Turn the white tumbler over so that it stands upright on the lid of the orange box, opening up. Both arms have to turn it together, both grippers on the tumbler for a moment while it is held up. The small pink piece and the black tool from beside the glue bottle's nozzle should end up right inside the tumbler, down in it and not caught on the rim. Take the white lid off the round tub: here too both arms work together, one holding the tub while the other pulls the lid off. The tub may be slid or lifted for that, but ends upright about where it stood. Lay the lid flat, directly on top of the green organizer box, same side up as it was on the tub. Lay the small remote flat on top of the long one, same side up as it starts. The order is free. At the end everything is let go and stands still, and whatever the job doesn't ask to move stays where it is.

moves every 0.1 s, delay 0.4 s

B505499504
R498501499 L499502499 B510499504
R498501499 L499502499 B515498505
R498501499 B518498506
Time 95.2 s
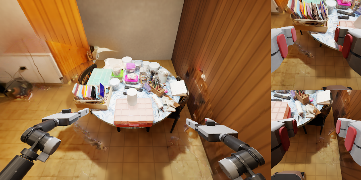C546 R602691364501568574600500499105e606627228 L398689384501567574600499500105e393625247 E500547

R498501499 B519497506
R498501499 B519497506
B519497506
B519497506
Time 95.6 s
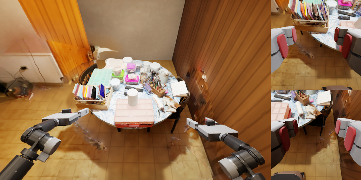C546 R602691365501567574600499500104e606627229 L398689385501567574600499500106e393625248 E500547

B519497506
B519497506
B519497506
B519497506
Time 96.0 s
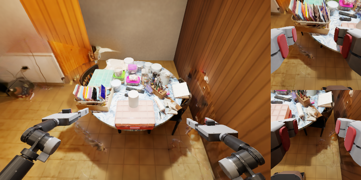C546 R603693363501567574600500499104e606628227 L399691384501567574600499499105e393626247 E500547

B519497506
B519497506
B519497506
B519497506
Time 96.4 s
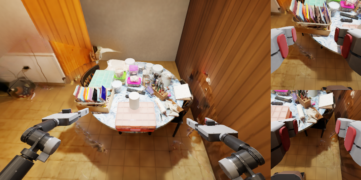C546 R602691366500567574600500501104e607626230 L398689383500567574600499501105e394624246 E500547

B519497506
B519496506
B519496506
B519497505
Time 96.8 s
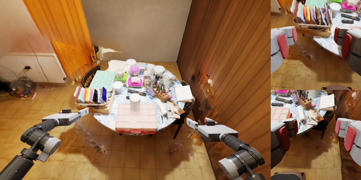C546 R603691364500567574600500500104e607626228 L399689383501567574600499500105e394624246 E500547

B519497506
B519497506
B519497506
B519497506
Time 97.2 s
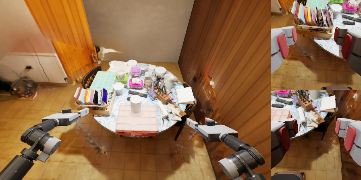C546 R599691364500567574600500500104e604627228 L395689382500567574600499500105e391625245 E500547

B519497506
B519497506
B519497506
B519497506
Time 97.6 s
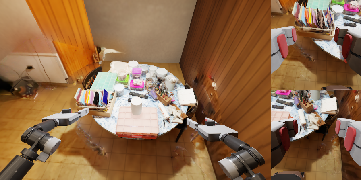C545 R603690367500567574600500501104e608625231 L399687385500567574600499501106e395623248 E500547

B519497506
B519497506
B519497506
B519497506
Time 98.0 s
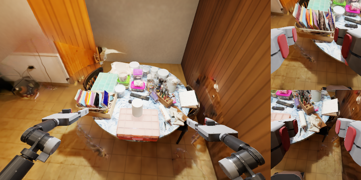C546 R600691364500567574600500501104e605626228 L396688381500567574600499501105e392624244 E500547

B519496506
B519496506
B519496506
B519497506
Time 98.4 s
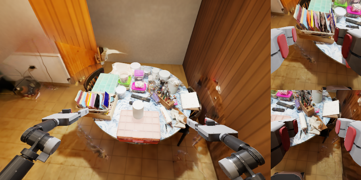C545 R607691366500567574600500500104e611626230 L403688385500567574600499500105e398624248 E500547

B519497506
B519497506
B519497506
B519497506
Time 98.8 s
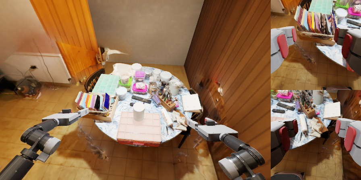C546 R602694365500567574600500501104e607629228 L398691382500567574600499501106e394627245 E500547

B519497506
B519497506
B518497506
B518497506
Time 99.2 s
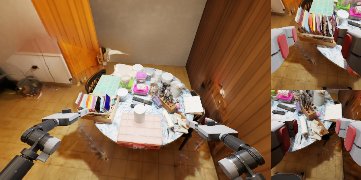C545 R599687369500567574600500500104e604622233 L395684388501567574600499500105e391620251 E500547

B518497506
B519497506
B519497506
B519497506
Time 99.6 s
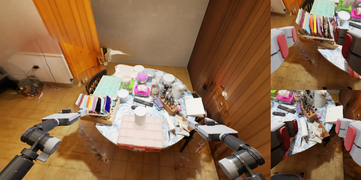C545 R601691366499567574600500501104e607627230 L397689382500567574600499501105e394625245 E500547

B519497506
B519497506
B519497505
B519497505
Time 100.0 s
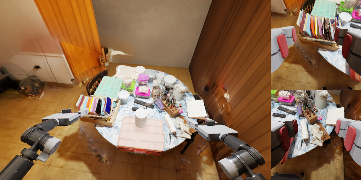C546 R603690363501567574600500499104e606625226 L399688383501567574600499499106e393623246 E500547

B519497506
B519497506
B519497506
B519498506
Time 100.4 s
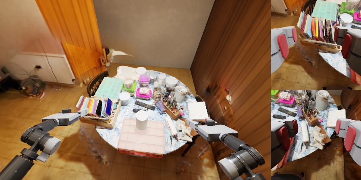C545 R601691366501567574600500500104e605626229 L397689385501567574600499500105e392624248 E500547

B519498506
B519498506
B519498506
B519498506
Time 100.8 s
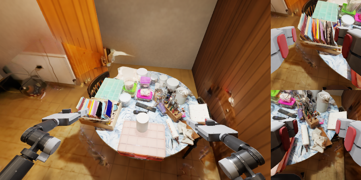C545 R602690364501567574600500500104e606625227 L399688384501567574600499500105e393623247 E500547

B519498506
B519499506
B519499506
B519499506
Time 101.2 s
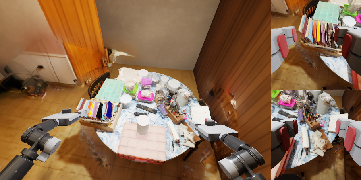C546 R604691365500567574600500500104e609626228 L400688383500567574600499500106e396624246 E500547

B519499506
B519499506
B519499506
B520499506
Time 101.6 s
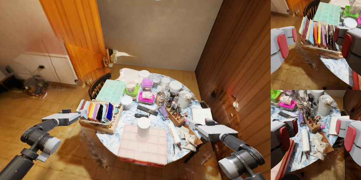C546 R604693365500567574600500501104e609628228 L400690382500567574600499501105e396626245 E500547

B520498506
B520498506
B519498506
B519499506
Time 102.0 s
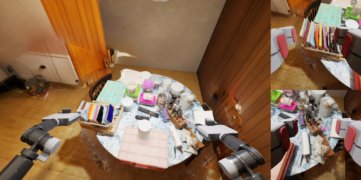C546 R602690364500567574600500500104e606625228 L398687383501567574600499500105e393623246 E500547

B519499506
B519499506
B519499506
B519499506
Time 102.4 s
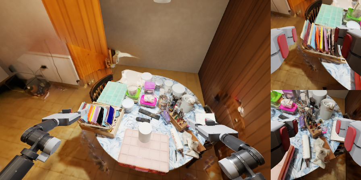C545 R603691366501567574600500499104e607627230 L400689386501567574600499499106e394625249 E500547

B519499506
B519499506
B519498506
B519498506
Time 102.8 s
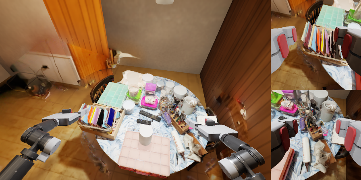C546 R600691361501567574600500499104e603626225 L396688381501567574600499499105e390624244 E500547

B520498506
B520499506
B520499506
B519499506
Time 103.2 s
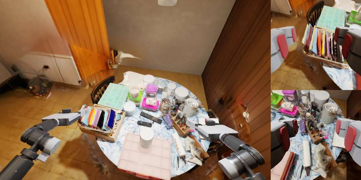C546 R601691364502567574600500498104e603626228 L398689387502567574600499498105e390624250 E500547

B519499506
B519499506
B519499506
B519498505
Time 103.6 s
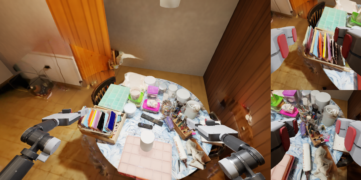C545 R602686367500567574600500500104e606621231 L398684386501567574600499500106e393619249 E500547

B519498506
B519498506
B519499506
B519499506
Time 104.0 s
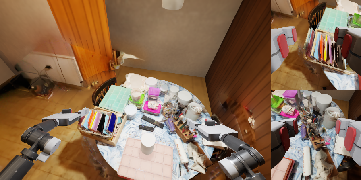C545 R599687365501567574600500499104e601622228 L395685386501567574600499499105e389621249 E500547

B519499506
B520499506
B520498506
B520498506
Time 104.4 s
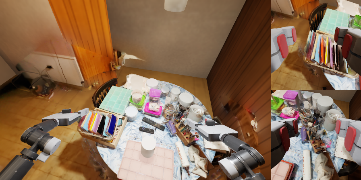C546 R605691365500567574600500500104e609626229 L401688384501567574600499500105e396624247 E500547

B519498506
B519499506
B519499506
B519499506
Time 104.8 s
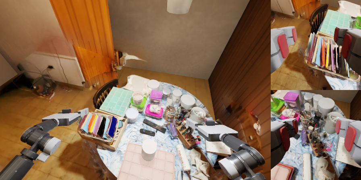C546 R600694365501567574600500500104e604629228 L396691384501567574600499500105e391627247 E500547

B519499506
B519499506
B519498506
B514499504
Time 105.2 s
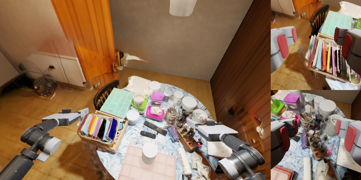C545 R603690366500567574600500501104e608625229 L399688383500567574600499501105e395623246 E500547

B510499502
B505500501
hold
hold
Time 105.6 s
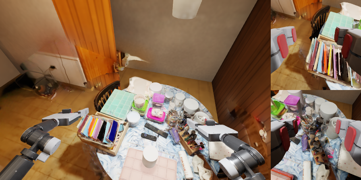C546 R600691365501567574600500499104e604626228 L397689385501567574600499500105e391624247 E500547

hold
hold
hold
hold
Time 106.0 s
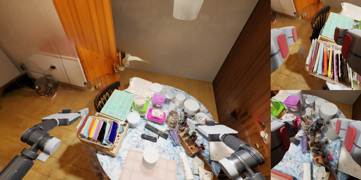C545 R601687368501567574600500499104e604622231 L397685388501567574600499499105e391620251 E500547

hold
hold
hold
hold
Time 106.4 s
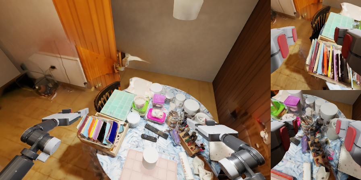C545 R601687368501567574600500499104e604622231 L397685388501567574600499499105e391620251 E500547

hold
hold
hold
hold
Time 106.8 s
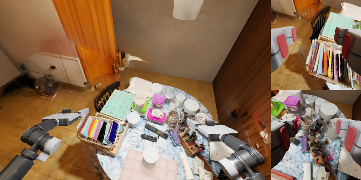C545 R601687368501567574600500499104e604622231 L397685388501567574600499499105e391620251 E500547

hold
hold
hold
hold
hold
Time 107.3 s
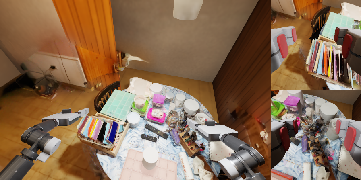C545 R601687368501567574600500499104e604622231 L397685388501567574600499499105e391620251 E500547

hold
hold
hold
hold
hold
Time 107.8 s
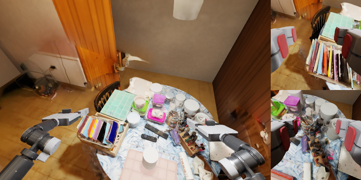C545 R601687368501567574600500499104e604622231 L397685388501567574600499499105e391620251 E500547

hold
hold
hold
hold
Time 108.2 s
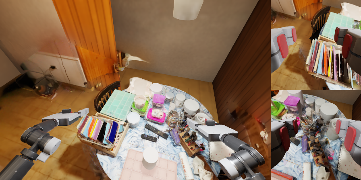C545 R601687368501567574600500499104e604622231 L397685388501567574600499499106e391620251 E500547

hold
hold
hold
hold
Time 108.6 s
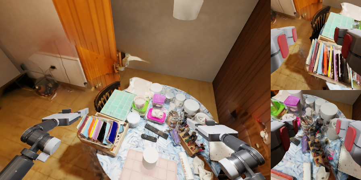C545 R601687368501567574600500499104e604622231 L397685388501567574600499499105e391620251 E500547

hold
hold
hold
hold
hold
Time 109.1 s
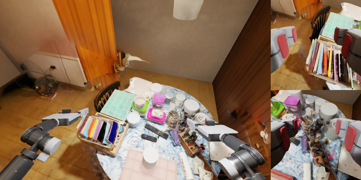C545 R601687368501567574600500499104e604622231 L397685388501567574600499499105e391620251 E500547

hold
hold
hold
hold
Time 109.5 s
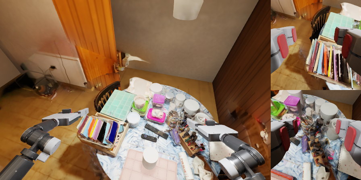C545 R601687368501567574600500499104e604622231 L397685388501567574600499499105e391620251 E500547

hold
hold
hold
hold
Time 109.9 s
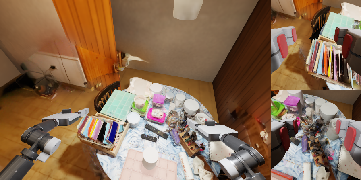C545 R601687368501567574600500499104e604622231 L397685388501567574600499499106e391620251 E500547

hold
R500499498499501503500 L500500499500498497500
R500499496499503506500 L500500497500497494500
R500497494498505512500 L500498495500494488500
R500497490497507518500e533494498 L500498493500491483500
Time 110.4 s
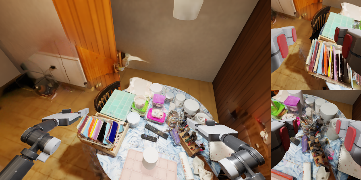C545 R601687368501567574600500499104e605622231 L397685388501567574600499499106e391620250 E500547

R502495488496509522500e537491495 L499498492500488479500
R502496485495510523500 L499498490499487476500
R500495485495511525500 L500498490499487475500
R501495486495511525500 L500498490500486475500
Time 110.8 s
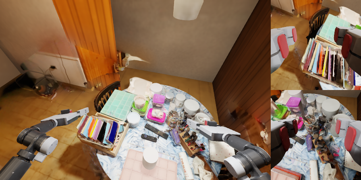C545 R600687365495569572599515493105e608621231 L398684386505566575599485506105e391620249 E500547

R502495486495511525500 L499498490500486475500
R502496485495511526500e527484487 L500498490500487475500
R503496485495511524500 L499498490499487476500
R501496484495511525500 L500499489499487476500
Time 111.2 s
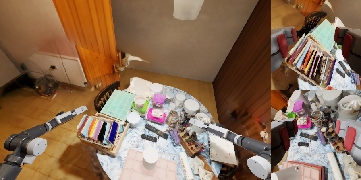C545 R600685359480570568584548476105e620617228 L398683382515563576584451524105e391621243 E500547

R496499483493510524500 L506496485500492479500
R491501481490510524500 L513495481500497482500
R480503478487509522500 L523492474501507488500
R474507476485507520500 L530490467502515494500
